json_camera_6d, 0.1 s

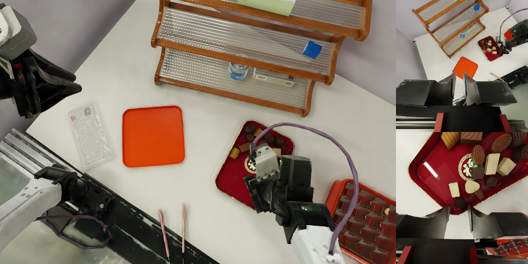R 178 169 703, -17 -8 98, 91 -40 12, 44. L -214 -84 427, 72 -34 60, 56 79 -23, 20. Camera 762, 1 -27 -96
{"right": {"position": [0.178, 0.169, 0.703], "rotation": [-0.381, -0.914, -0.141, 0.910, -0.398, 0.121], "gripper": 0.044}, "left": {"position": [-0.214, -0.084, 0.427], "rotation": [0.398, -0.506, -0.765, 0.563, 0.793, -0.231], "gripper": 0.020}}

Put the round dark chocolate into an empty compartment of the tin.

{"right": {"position": [0.178, 0.172, 0.714], "rotation": [-0.375, -0.918, -0.125, 0.913, -0.389, 0.120], "gripper": 0.044}, "left": {"position": [-0.214, -0.084, 0.427], "rotation": [0.398, -0.506, -0.765, 0.563, 0.793, -0.232], "gripper": 0.020}}
